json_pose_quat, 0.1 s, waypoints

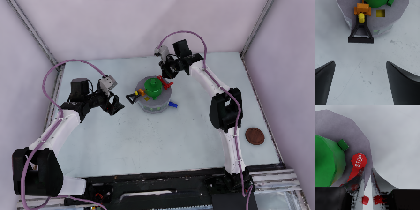R 530 -60 135, 41 62 -67, 83 -56 -1, 6. L 378 170 167, 52 -70 -50, -80 -59 0, 79. Camera -91 5 923, 49 -2 -87, -7 -100 -1
{"right": {"position": [0.530, -0.060, 0.135], "rotation": [0.193, -0.808, -0.429, -0.355], "gripper": 0.006}, "left": {"position": [0.378, 0.170, 0.167], "rotation": [0.225, 0.773, -0.390, 0.448], "gripper": 0.079}}

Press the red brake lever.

{"right": {"position": [0.515, -0.081, 0.199], "rotation": [0.204, -0.783, -0.440, -0.389]}, "left": {"position": [0.379, 0.170, 0.169], "rotation": [0.221, 0.773, -0.388, 0.450]}}
